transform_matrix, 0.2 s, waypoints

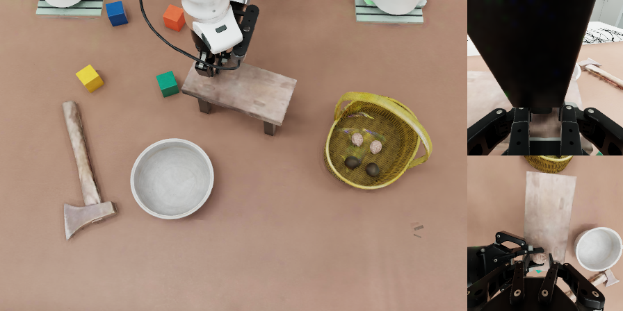R 382 -22 229, -1 -1 -100, 97 -25 -1, 49. L 380 -25 208, 93 -24 -29, -25 -97 0, 32. Camera 873 49 1033, -31 -2 -95, -3 100 -1
right matrix: 0.251 0.968 -0.008 0.382 0.968 -0.251 -0.006 -0.022 -0.008 -0.006 -1.000 0.229; gripper: 0.049
left matrix: 0.278 -0.250 0.927 0.380 -0.068 -0.968 -0.241 -0.025 0.958 0.004 -0.286 0.208; gripper: 0.032

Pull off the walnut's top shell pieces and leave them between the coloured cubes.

right matrix: 0.253 0.967 0.001 0.381 0.967 -0.253 -0.001 -0.025 -0.001 0.001 -1.000 0.225
left matrix: 0.289 -0.254 0.923 0.378 -0.071 -0.967 -0.244 -0.024 0.955 0.006 -0.298 0.204; gripper: 0.000
